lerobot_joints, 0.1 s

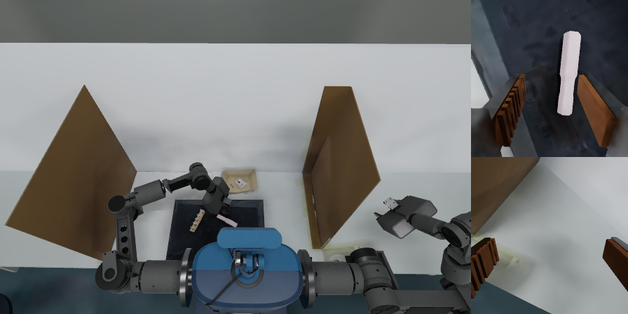R joints 75 0 -113 106 126 -11, 218 -486 377, 58 -1 -81, 50 -79 37, 68. L joints -6 74 -83 -112 76 46, 336 79 95, -16 -37 -92, -93 37 1, 34. Camera -152 32 1233, 56 0 -83, 1 -100 0
{"right_j1.pos": 74.7, "right_j2.pos": -0.2, "right_j3.pos": -112.6, "right_j4.pos": 106.3, "right_j5.pos": 126.1, "right_j6.pos": -10.6, "right_grip.pos": 100, "left_j1.pos": -5.8, "left_j2.pos": 74.3, "left_j3.pos": -83.1, "left_j4.pos": -112.2, "left_j5.pos": 75.7, "left_j6.pos": 46.1, "left_grip.pos": 50}

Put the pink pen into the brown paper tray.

{"right_j1.pos": 74.7, "right_j2.pos": -0.2, "right_j3.pos": -112.6, "right_j4.pos": 106.3, "right_j5.pos": 126.1, "right_j6.pos": -10.6, "right_grip.pos": 100, "left_j1.pos": -5.3, "left_j2.pos": 73.0, "left_j3.pos": -86.1, "left_j4.pos": -114.1, "left_j5.pos": 76.0, "left_j6.pos": 50.7, "left_grip.pos": 49}
